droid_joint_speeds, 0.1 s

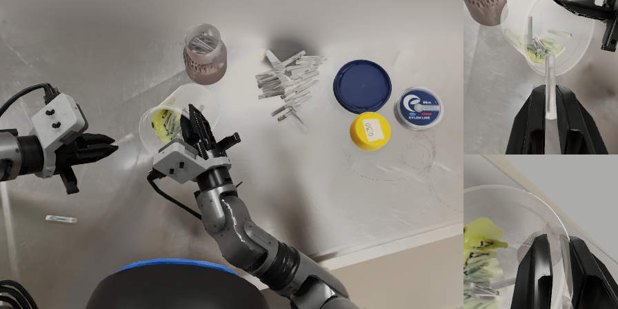R joints -28 -4 48 -18 -22 41 -18, 324 48 143, 93 36 -5, 32 -73 60, 10. L joints -27 72 8 -20 -39 62 -60, 266 162 154, 32 -68 -66, -84 -52 13, 7. Camera 106 -21 700, 26 0 -96, 2 -100 0

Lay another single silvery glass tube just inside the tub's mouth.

[0.00, 0.00, 0.00, 0.00, 0.00, 0.00, 0.00, 1.00, -0.34, -0.66, -0.55, -0.13, 0.20, 0.31, 0.61, 1.00]
